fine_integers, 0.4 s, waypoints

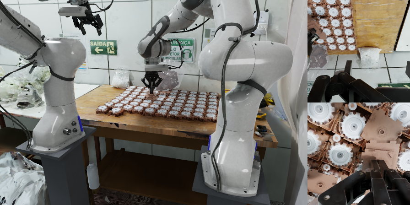R 523 124 58, -1 2 -100, -50 87 2, 8. L 350 384 390, 46 0 -89, 1 100 1, 89. Camera -654 -278 450, 89 29 -35, 31 -95 0
52273,12388,5777,8035,-30322,-271,837,35002,38408,38951,127,26646,89,8856

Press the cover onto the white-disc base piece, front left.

51169,11621,11972,3673,-28307,-2080,0,36820,35313,36503,-866,28381,-3482,8857
